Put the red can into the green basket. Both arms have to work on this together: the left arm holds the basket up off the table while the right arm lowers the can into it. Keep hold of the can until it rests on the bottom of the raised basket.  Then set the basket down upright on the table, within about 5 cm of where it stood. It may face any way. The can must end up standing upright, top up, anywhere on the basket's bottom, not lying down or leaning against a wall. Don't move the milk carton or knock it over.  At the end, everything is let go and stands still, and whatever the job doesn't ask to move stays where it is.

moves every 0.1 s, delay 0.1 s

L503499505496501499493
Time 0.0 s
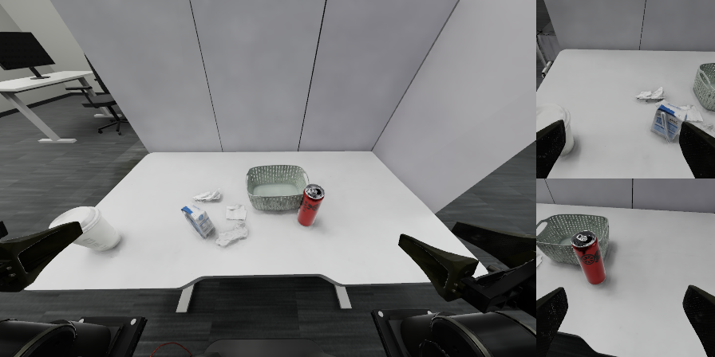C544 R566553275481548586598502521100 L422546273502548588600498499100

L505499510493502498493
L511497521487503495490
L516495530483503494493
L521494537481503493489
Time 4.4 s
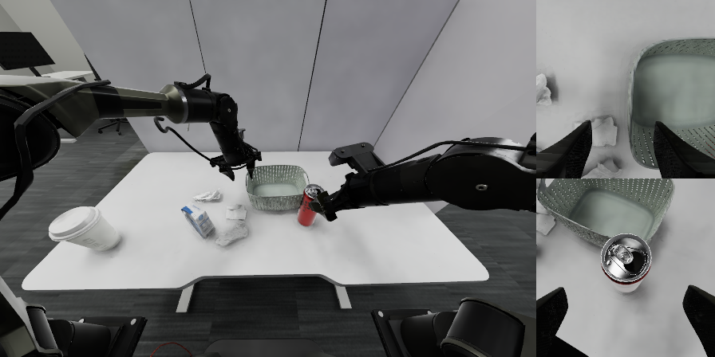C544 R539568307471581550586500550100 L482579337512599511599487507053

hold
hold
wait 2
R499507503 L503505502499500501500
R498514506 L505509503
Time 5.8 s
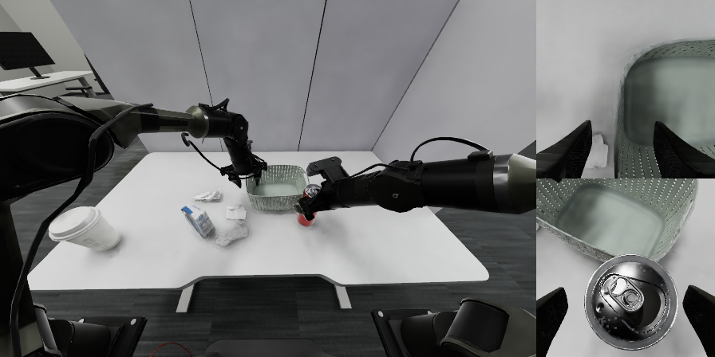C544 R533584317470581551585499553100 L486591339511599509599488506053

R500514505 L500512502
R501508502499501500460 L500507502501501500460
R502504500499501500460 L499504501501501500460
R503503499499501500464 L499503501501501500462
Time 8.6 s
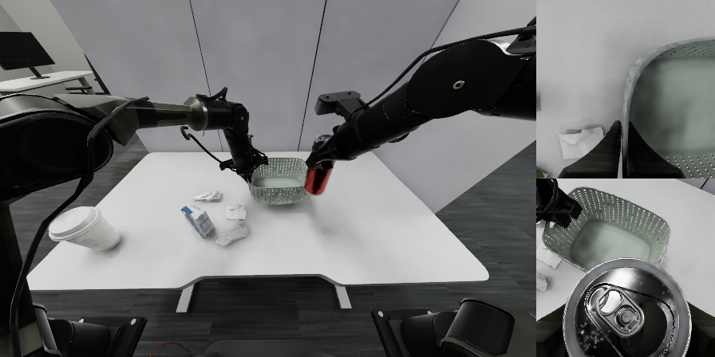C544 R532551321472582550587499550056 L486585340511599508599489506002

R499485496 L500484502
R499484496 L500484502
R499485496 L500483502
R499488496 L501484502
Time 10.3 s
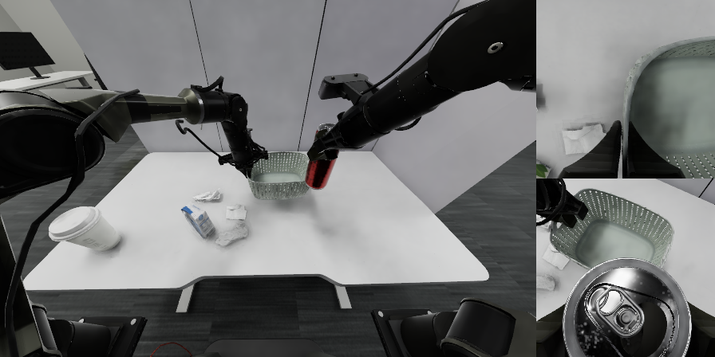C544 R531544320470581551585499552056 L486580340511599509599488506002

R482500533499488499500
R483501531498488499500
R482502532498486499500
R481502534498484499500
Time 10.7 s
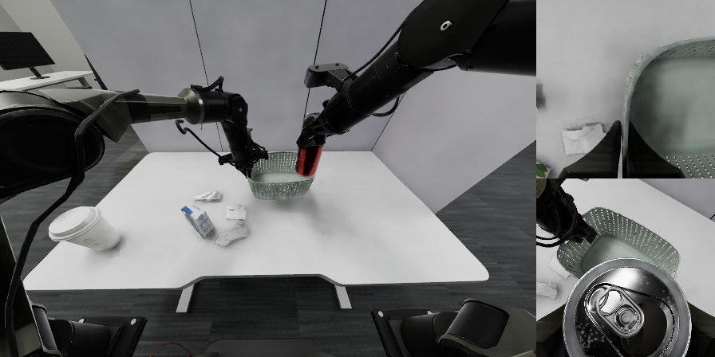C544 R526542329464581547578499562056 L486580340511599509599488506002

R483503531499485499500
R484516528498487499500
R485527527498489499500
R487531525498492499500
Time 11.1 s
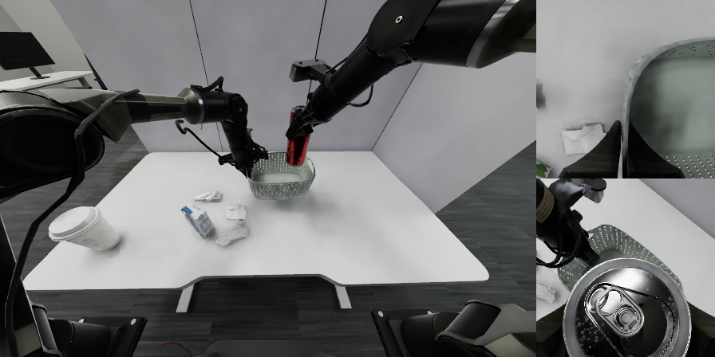C544 R519543339457581540567499574056 L486580340511599509599488506002

R492538517499495500500
R497541511
R500545508
R501545506
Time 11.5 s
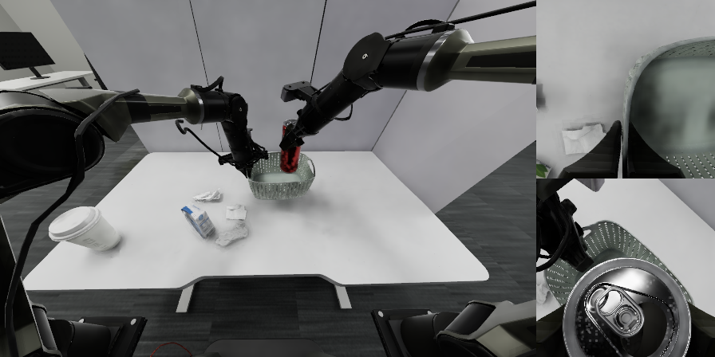C544 R517553343454581535561500579056 L486580340511599509599488506002

R501540505
R502533504
R502528504
R503525504
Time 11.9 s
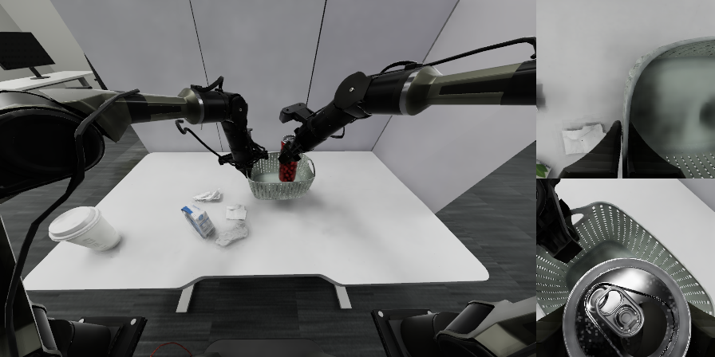C544 R516564343454581535561500579056 L486580340511599509599488506002

R503522504
R503519503
R503518502
R503518502
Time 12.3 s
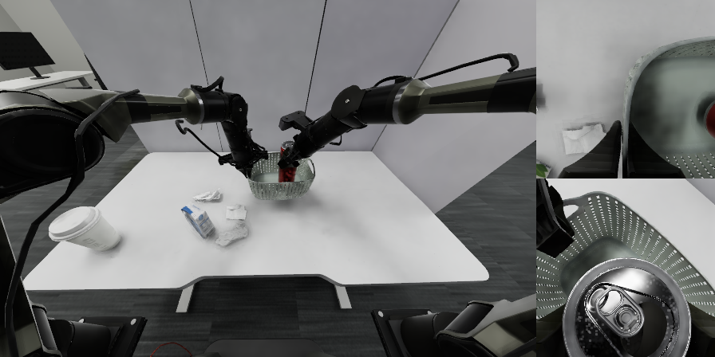C544 R516568343453581536561500579056 L486580340511599509599488506002

R503518502
R503517502
R503514502
R504512502
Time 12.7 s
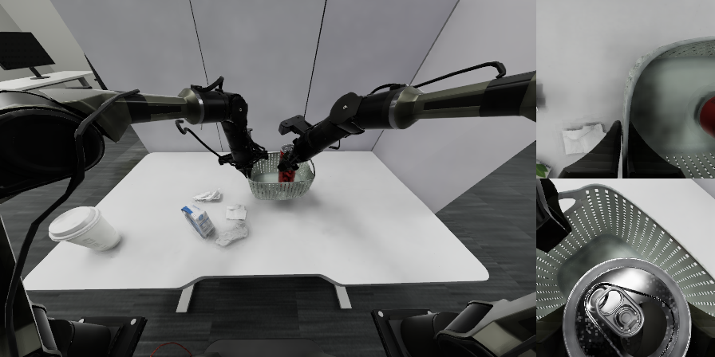C544 R516571343453581536561500579056 L486580340511599509599488506002

R504510502
R504510502
R503510502
R503510502
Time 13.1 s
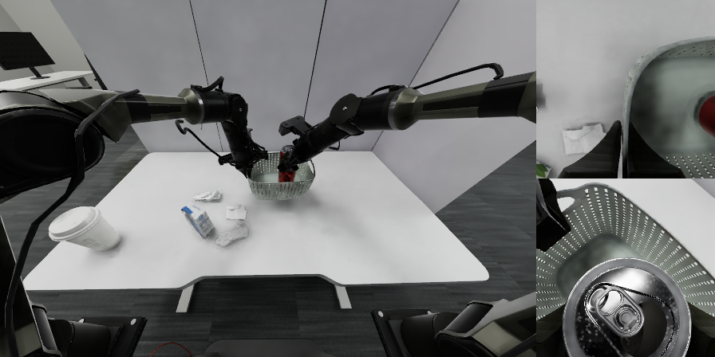C544 R516572343453581536561500579056 L486580340511599509599488506002

R503508501
R502504501
R501502500
hold
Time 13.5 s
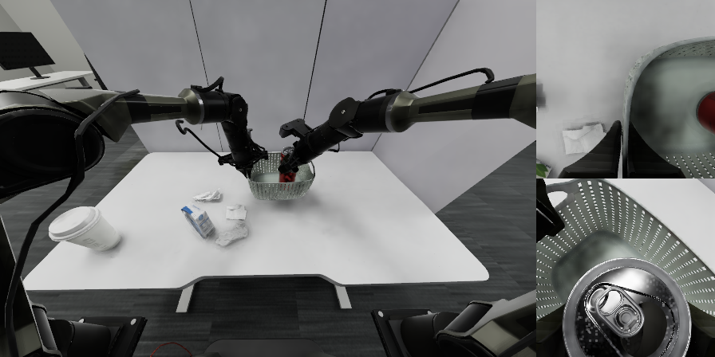C544 R517573344454581536562501579056 L486580340511599509599488506002

hold
R500501499499500500536
R500500499500500500536
R503494496500500500523 L500502501
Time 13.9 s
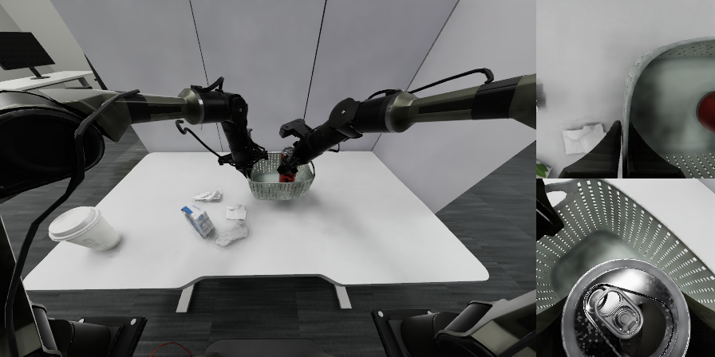C544 R517574344454581536562501578077 L486580340511599509599488506002

R507488493 L501504500
R512476488 L501508500
R516464484 L501512501
R516463483 L501513501
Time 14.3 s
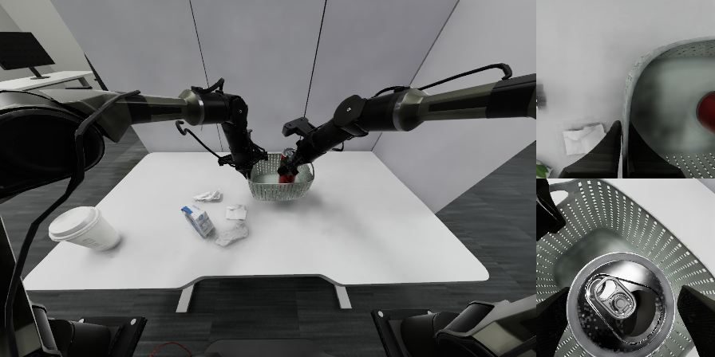C544 R519572343454581536562501578090 L486581340511599509599489506002

R514461482 L501517501
R512457483 L501522501
R510457485 L501523501
R508462488 L501525501
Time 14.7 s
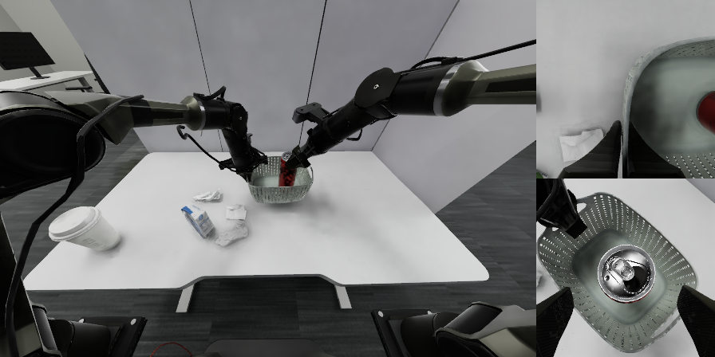C544 R523562338454582535562501578090 L486584340511599510599488506002

R507468490 L501526501
R505478493 L501524501
R503485495 L501522501
R502489497 L500517500
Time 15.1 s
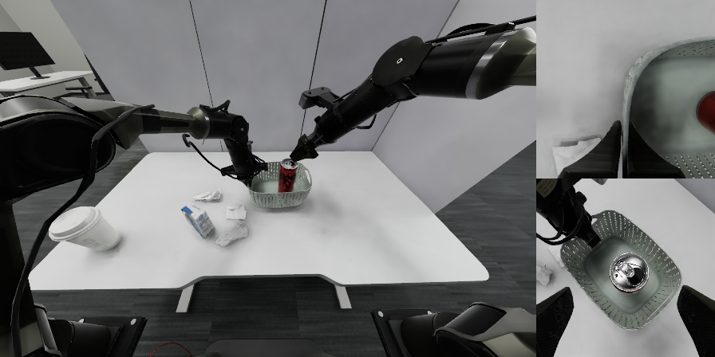C544 R525553335454582535562501578090 L486591340511599510599488506002

R501490498 L500513500
R501490498 L500510500499501500538
R501490498 L501508501499501500538
R501491499 L500507500499500500527
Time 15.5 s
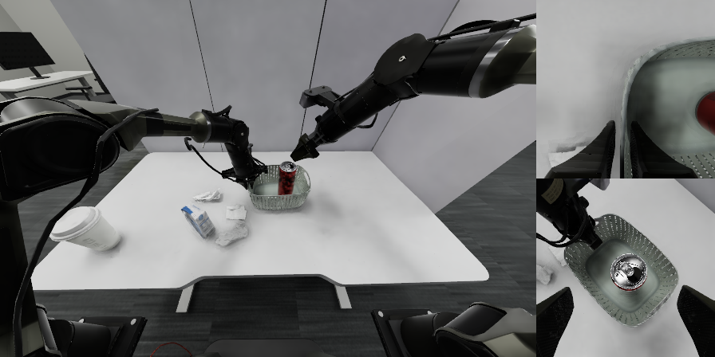C544 R526552335454582535562501578090 L486594340511599511599488506022

R500495499 L500508500499500500507
R500498500 L500508500
L500508499
L499507499
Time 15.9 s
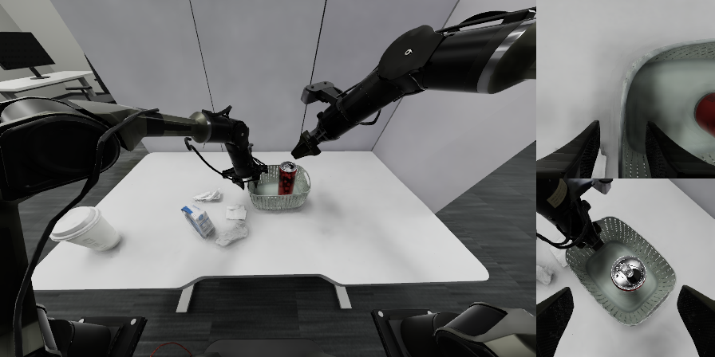C544 R526550335454581536562500578090 L486594340512599511599487506039

L498501498
L498495498
L496481496
L494469495
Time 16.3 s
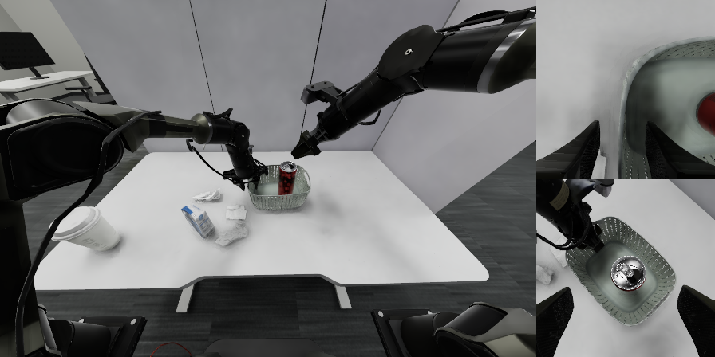C544 R526550335454581536562500578090 L486595340512599510599488506039

L493457493
L493453492
L494458493
L494464493
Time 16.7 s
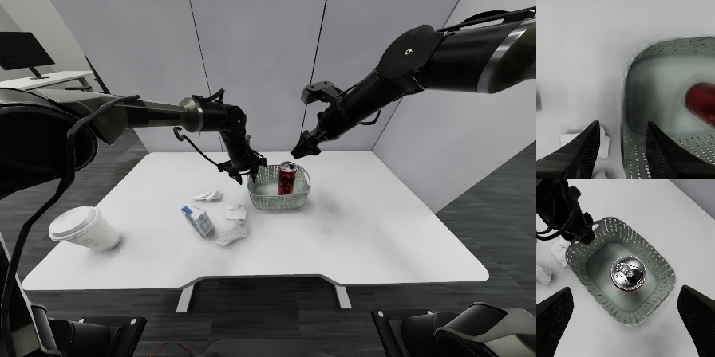C544 R526550335454581536562500578090 L485584338512599510599488506039

L494470493501500499500
L494474494502500498500
L495477495503500498500
L495481495
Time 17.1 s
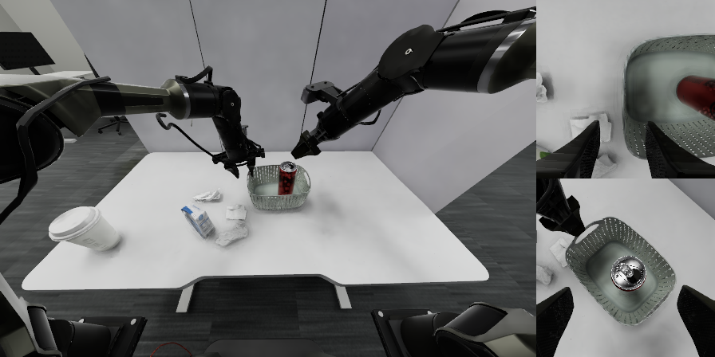C544 R526550335454581536562500578090 L484575337513599511599486505039

L495486495
L495487495501500500500
L495487495501500499500
L495487495502500499500
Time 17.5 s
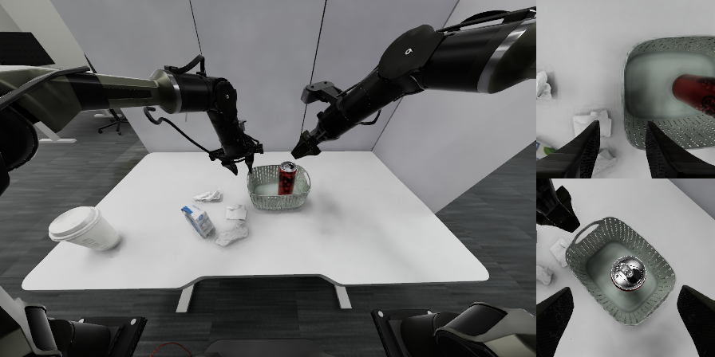C544 R526550335454581536562500578090 L483572336514598513599485505039

L495487495502500499500
L496490496
L497493498
L498495499
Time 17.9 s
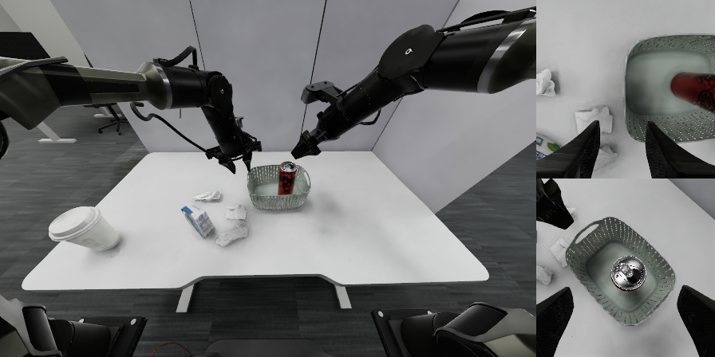C544 R526550335454581536562500578090 L483569334515598514599484505039

L498495500
L498495500
L498495500
L499496500
L499498500
hold
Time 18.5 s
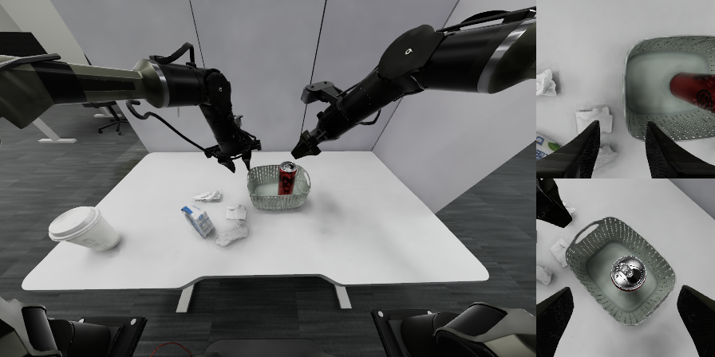C544 R526550335454581536562500578090 L482568334515598515599484505039

hold
hold
hold
hold
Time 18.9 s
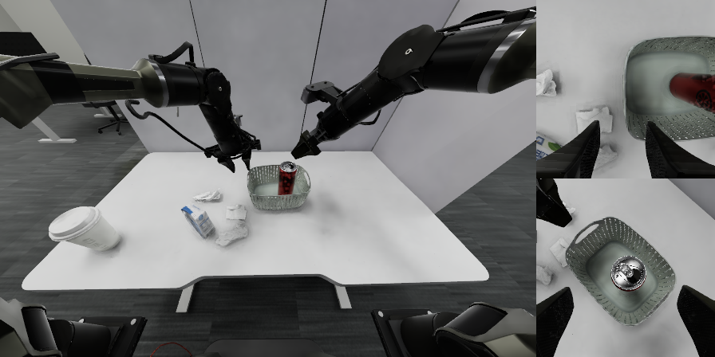C544 R526550335454581536562500578090 L482568335515598515599484505039

hold
hold
hold
hold
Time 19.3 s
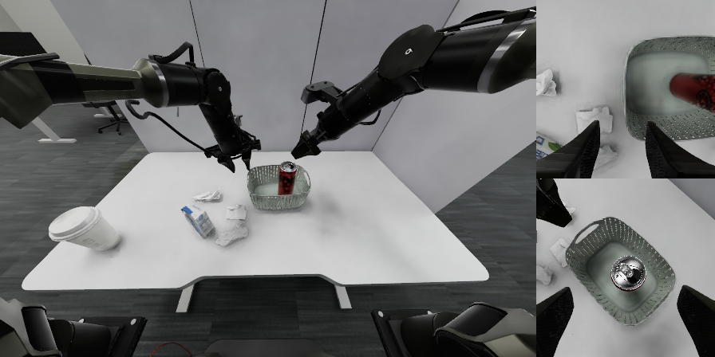C544 R526550335454581536562500578090 L482568334515598515599484505039

hold
hold
hold
hold
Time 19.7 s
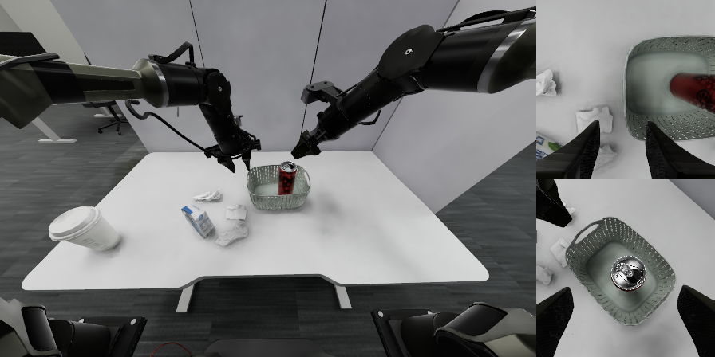C544 R526550335454581536562500578090 L482568334515598515599484505039

done
